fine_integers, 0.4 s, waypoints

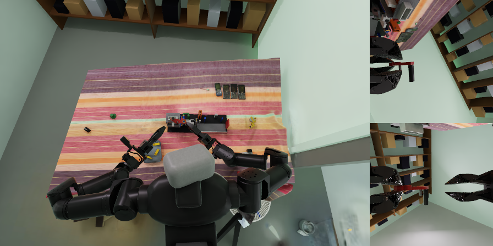R 373 -19 282, 62 69 38, -28 -25 93, 10. L 344 121 315, 70 -71 6, -36 -28 89, 21. Camera 66 0 1286, 30 0 -96, -5 -100 -2
37253,-1852,28192,5011,13828,20237,1039,34399,12135,31461,15767,2494,9866,2108

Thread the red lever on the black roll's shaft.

37553,-1179,28455,4867,13294,20190,0,34379,12153,31398,15755,2497,9870,2068
